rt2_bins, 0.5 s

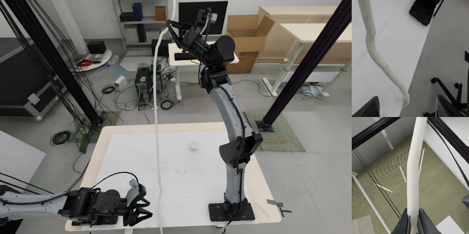R 425 -58 648, 32 79 53, 81 6 -59, 8. L 3 56 125, 0 -83 -55, -80 -33 50, 51. Camera -104 -65 803, 66 0 -75, -2 -100 -1

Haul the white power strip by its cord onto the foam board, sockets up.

0 128 128 128 129 128 127 255 128 128 128 128 128 128 125
